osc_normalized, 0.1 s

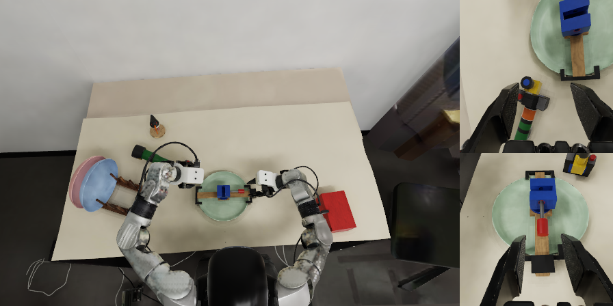R 326 -72 91, 1 82 -58, 100 -2 0, 36. L 361 124 143, 27 -43 -87, -94 8 -33, 53. Camera 29 24 1023, 43 -3 -90, -3 -100 1

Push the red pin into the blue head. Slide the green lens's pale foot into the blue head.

[0.000, 0.000, 0.000, 0.000, 0.000, 0.000, 0.14, 0.047, 0.083, -0.029, 0.108, -0.127, -0.001, -0.24]
